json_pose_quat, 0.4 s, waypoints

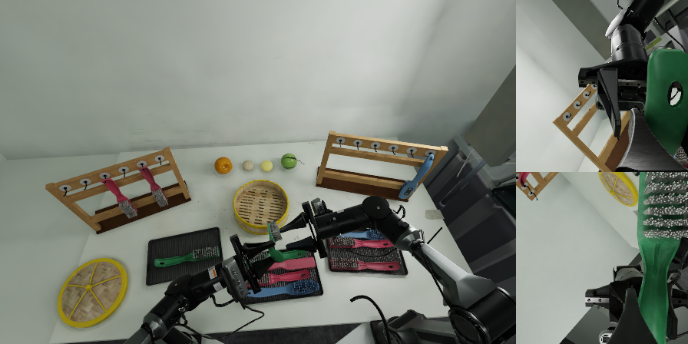R 198 -3 308, -9 94 -32, -68 -29 -67, 41. L 159 40 325, 33 -93 13, -68 -33 -66, 28. Camera -71 74 926, 62 -2 -79, -6 -100 -2
{"right": {"position": [0.198, -0.003, 0.308], "rotation": [0.529, -0.764, 0.274, 0.249], "gripper": 0.041}, "left": {"position": [0.159, 0.040, 0.325], "rotation": [0.187, 0.370, -0.546, 0.728], "gripper": 0.028}}

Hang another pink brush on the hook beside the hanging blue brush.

{"right": {"position": [0.205, -0.115, 0.289], "rotation": [0.497, -0.762, 0.409, 0.063], "gripper": 0.042}, "left": {"position": [0.179, 0.129, 0.311], "rotation": [0.081, 0.457, -0.394, 0.793], "gripper": 0.012}}
